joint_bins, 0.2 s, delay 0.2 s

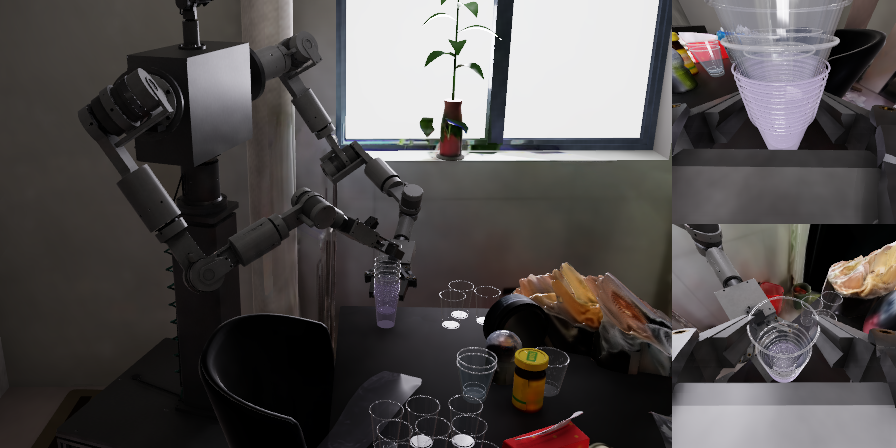R joints 127 -88 -116 -86 35 57 -10, 448 73 212, 41 71 -58, 86 -51 -1, 60. L joints 60 79 -54 -53 -116 44 100, 444 61 89, 8 -94 -34, -100 -8 -1, 67. Camera 926 -1682 949, -32 88 -34, 94 34 0

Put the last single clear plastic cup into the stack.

128 128 128 128 128 127 128 254 128 128 128 128 128 128 128 227
